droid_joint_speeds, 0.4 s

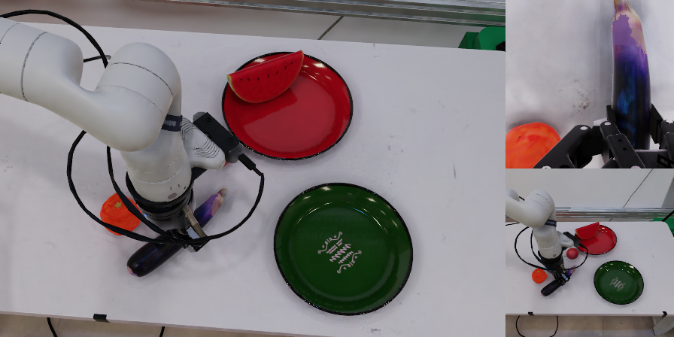R joints -128 -56 -23 -115 -59 -81 60, 375 89 29, 1 0 -100, -19 -98 0, 34. Camera 198 -174 813, 39 26 -88, 57 -82 0

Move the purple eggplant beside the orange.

[-0.02, 0.00, -0.01, -0.02, -0.03, 0.02, 0.02, 1.00]
